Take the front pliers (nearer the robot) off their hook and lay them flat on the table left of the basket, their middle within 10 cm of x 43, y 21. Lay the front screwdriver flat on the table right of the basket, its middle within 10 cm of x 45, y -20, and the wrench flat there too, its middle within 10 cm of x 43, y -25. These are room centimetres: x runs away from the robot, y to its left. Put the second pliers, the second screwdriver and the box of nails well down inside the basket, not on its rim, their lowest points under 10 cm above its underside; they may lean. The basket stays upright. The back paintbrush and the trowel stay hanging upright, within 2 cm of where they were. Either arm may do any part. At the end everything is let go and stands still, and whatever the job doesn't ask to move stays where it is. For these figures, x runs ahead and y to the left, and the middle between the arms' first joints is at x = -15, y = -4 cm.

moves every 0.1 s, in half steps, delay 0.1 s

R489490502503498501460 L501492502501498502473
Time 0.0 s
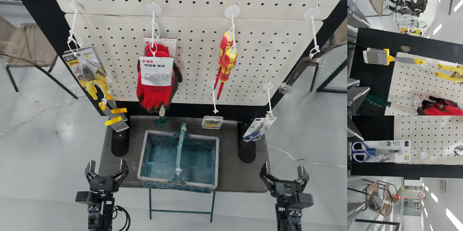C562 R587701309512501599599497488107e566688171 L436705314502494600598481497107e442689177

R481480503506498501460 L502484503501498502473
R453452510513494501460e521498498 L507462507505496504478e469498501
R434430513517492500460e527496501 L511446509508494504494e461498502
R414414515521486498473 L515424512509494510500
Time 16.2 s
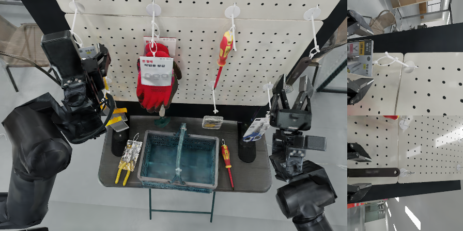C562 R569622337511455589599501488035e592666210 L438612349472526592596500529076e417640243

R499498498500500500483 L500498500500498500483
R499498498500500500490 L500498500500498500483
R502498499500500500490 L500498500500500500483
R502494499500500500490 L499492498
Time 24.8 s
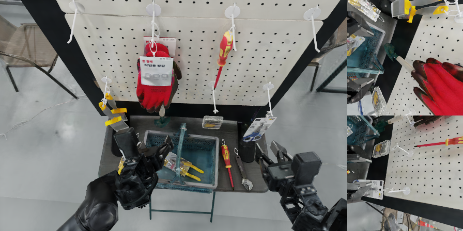C562 R559660307487539591599500514039e609662194 L482684318519558579593464505083e412668219

R444362535526500507500 L615484485535518530500
R437366542526498507500 L619484487536516529500e571516522
R426378552525498505500 L625492493534506525500
R420384556524500503500 L628498501531496520500
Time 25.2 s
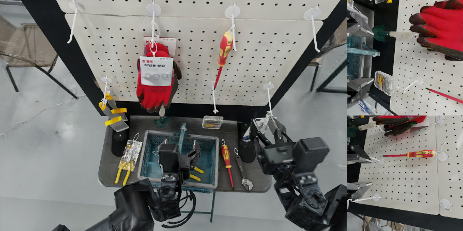C562 R549635315486522596599501514039e601661207 L502680317515539591599487489083e423670223

R419394555521498505500 L616502504525490512500
R424400551521498505500 L600500505520488508500
R447428536514498503500 L567500503513492505500
R460454520508498502500 L546498500507496503500
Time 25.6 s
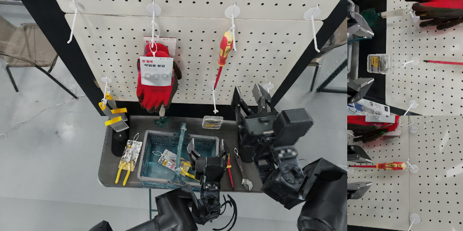C562 R536617325487509599599502513039e590656221 L520681318506525597600498495083e442672225

R484476508 L517498503
R491490501 L507498500e502492511
Le495492511
L496498505
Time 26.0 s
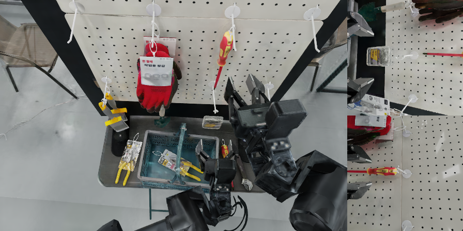C562 R532612327486506599599502514039e587653225 L527681318504523597600499496083e448672226

L493500504
L497500502
hold
hold
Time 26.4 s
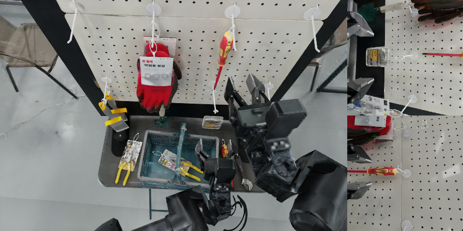C562 R532611327486506599599502514039e587653225 L526681318504522597600500496083e448671227

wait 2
R496502512500500500521 L499502510500502500508
R495502525500500500521 L499504520500502500508
R493504543500500500515 L498508537500504500506
R492502556 L502510549500506500500
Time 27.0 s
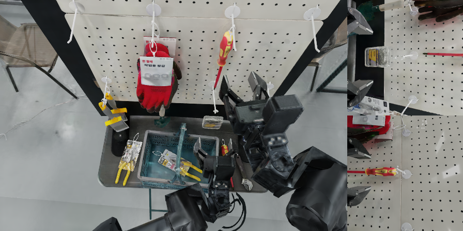C562 R531612331486506599599502514058e585652226 L526682321505522597600500495090e448670228

R488504561 L504508555500506500500e506472527
R488502561 L505508554502508499500e507470529
R488502561501500502500 L504504555503508501500
R491502562 L501510555501506502500
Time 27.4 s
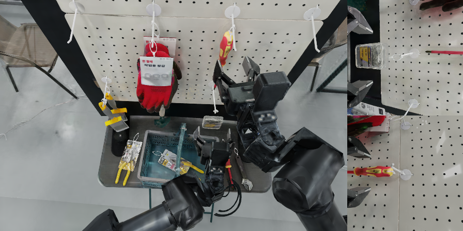C562 R529612342486505599599502514060e581648230 L526684331510522597599499490091e449666232

R492504549e492470517 L506506542
R494502538e498470516 L506500530500504500500
R502500521 L506498513e503486512
R504500507 L503496505
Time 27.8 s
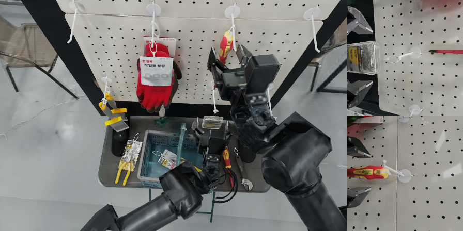C562 R527613351485505599599503514060e579643233 L527686339513522597599500486091e452663235

hold
hold
hold
hold
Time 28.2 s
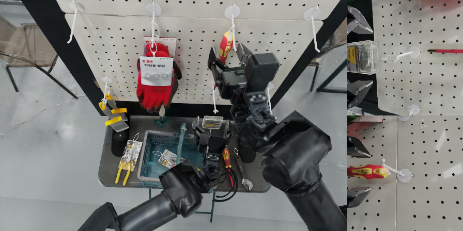C562 R527613352486505599599503514060e579643234 L527685339514522597599500486091e451662236

hold
R503500501502500499460 L500500500500500500460
R501498502502500499460 L500500500500500500460
R500500500500500500463 L500498500500500500462
R500500500500500500482 L500498500500500500481
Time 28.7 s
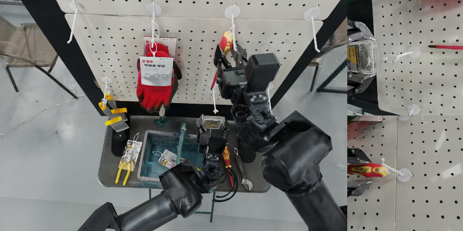C562 R527613352486504599599502514030e579643234 L527685339514522597599500486064e451662236

R500500500500500500483e513488501 L500498500500500500481
R500500500500500500483e514486500 L500498500500500500481e492488510
R501496494499500498483 L499494498e492486513
R499492488 L497490499
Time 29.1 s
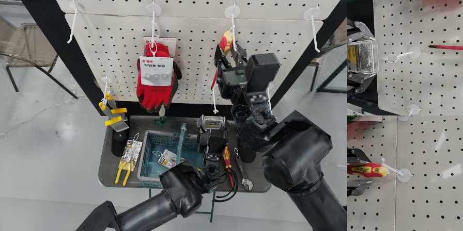C562 R527613352486504599599502514030e581641234 L527685339514523596599499486064e451661236

R499494469 L501486497
R500500454 L504484495
R500506450 L501484487
R499506452 L499484481
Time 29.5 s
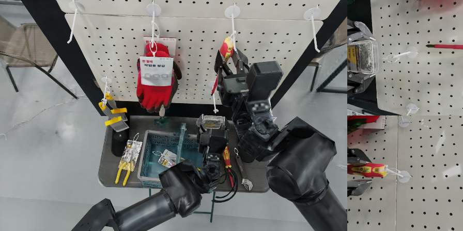C562 R527612345486505599599502514030e583643232 L527683338513522597599500486064e449660237

R499496460 L498490472
R497492463 L497494463e473498503
R496488452 L499498452e469500501
R498492439 L498492451
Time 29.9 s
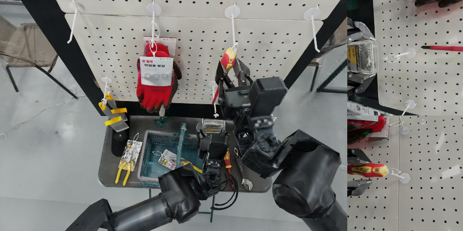C562 R527611337486505599599502514030e586646229 L526681332513522597599500487064e445661237

R498494446 L500494461
R498496458 L500504471
R497500478 L500504486
R499502491 L501504494
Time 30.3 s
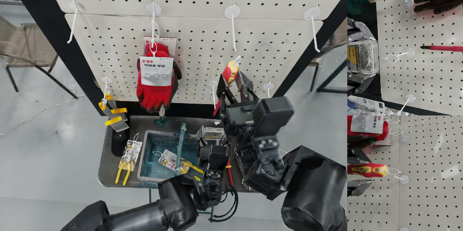C562 R526609327486505599599502514030e588648227 L526680326513522597599500486064e442661237

R499504498 L501504497
L501504497
L501504497
L502502496
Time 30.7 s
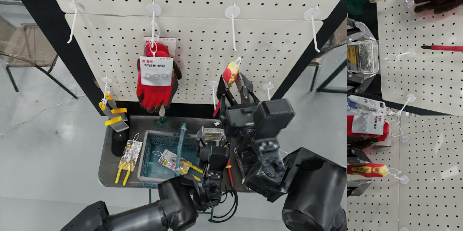C562 R526610327486505599599502514030e588649227 L526680326513522597599500486064e441661236

hold
hold
hold
hold
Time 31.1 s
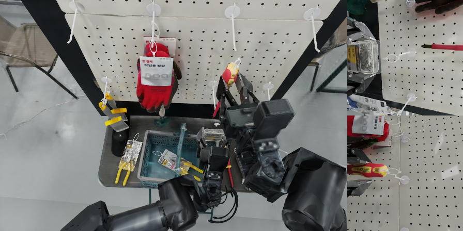C562 R526610327486505599599502514030e589648227 L526680325514522597599500486064e441661236

L492498496498502501490
L484498491496504501490
L462494480489506502490
L444490470485510503490
R504506485 L413486474481514503490
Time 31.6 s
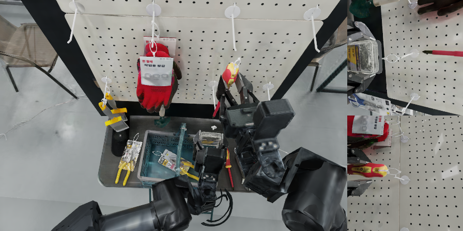C562 R526610327486505599599502514030e589648227 L523680322517527595599500483064e436661236

R507512471499502498490 L391486482476516504490
R515532437495506496490 L373484501476514504490
R519550410492510496490 L370484515477514506490
R507590432487506495490 L369484521477514506490
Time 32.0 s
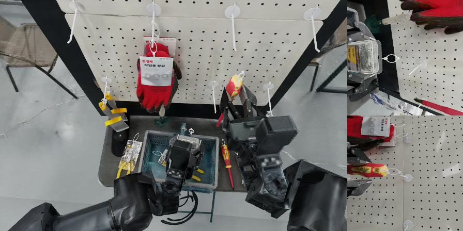C562 R528613318489507599599501510030e591652223 L503680317529546584595497469064e412652234

R495626465481502496490 L369482521479514505490
R486646493476500497490 L375504522475514505490e436452473
R478648507476500497490 L381530524470514506490e459464482
R478650515476498497490e475546471 L430570521472508505490
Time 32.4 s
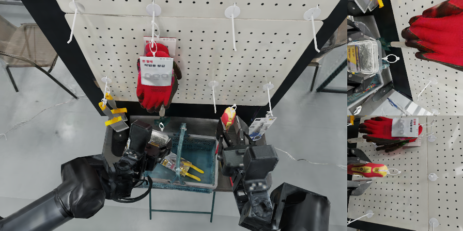C562 R528636312492519598600499508030e592660215 L480681319537562569590493457064e398642230

R476648514477498498490e470544474 L471596517476504504490
R476650514476498500490 L521614505478504503490
R473648513476498500490 L538614503482500502490
R476646514477500498490 L552614499483502500490
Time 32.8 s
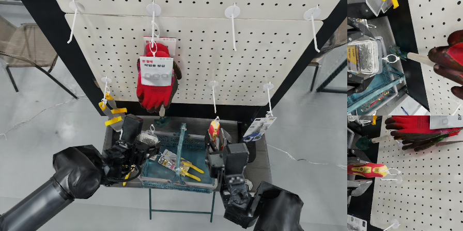C562 R524664316492534594600499509030e588667211 L475699323537573557589489457064e401643232

R476646514477498498490 L551618497483502500490
R479636512479498497490 L550616500484500501490
R483622511481500496490 L552614499484500501490
R482612512482500498490 L545604496483502504490
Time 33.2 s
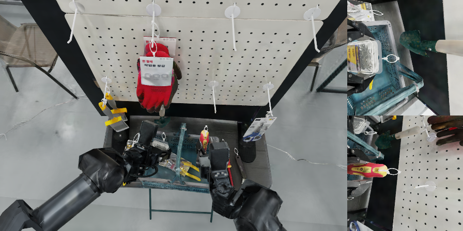C562 R521688319492546589600499510030e583670210 L482719324536578550590486458064e413650236

R482608512483500500490 L536596493483500504490e588528516
R486604514483500500490 L526574492486500507490e577520511
R486604514483498500490 L519562489486500507490
R487600516484498498490 L511552488487500509490
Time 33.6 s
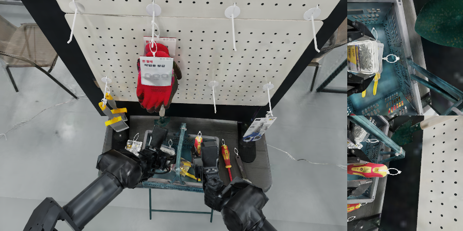C562 R518713323492558581600499510030e575672212 L488739323532586541590485460064e430654240

R486596514486500497490 L501550487487498513490
R490572509486500497490 L498550487486500514490
R492550506487500499490 L498548487484500516490
R496532505490500499490 L499532491489500512490
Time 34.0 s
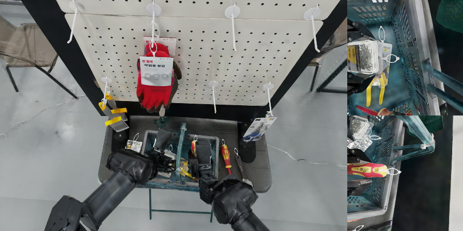C562 R517730325493566575599499510030e567670216 L486750320523592532592490462064e443654242

R494526502490500499490e487480523 L507520493493500507490
R496514501493498500490e495484518 L505510497
R499502503 L508502497
R498500501 L507498500
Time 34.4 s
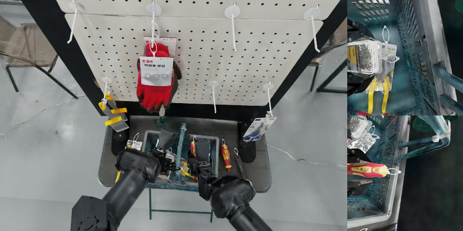C562 R517735325493570571600499510030e564668219 L485754319519594528592493462064e456651242

hold
R496500501
R494498499
R496498498
